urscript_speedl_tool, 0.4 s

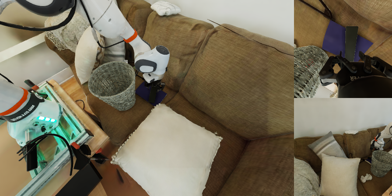R -20 662 440, -18 98 0, 96 18 -21, 71. Camera 719, -9 87 49, 99 10 0

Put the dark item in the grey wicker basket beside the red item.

speedl(in_tool([0.000, 0.002, 0.076, 0.00, 0.00, 0.00]), a=5)
rq_move(50)
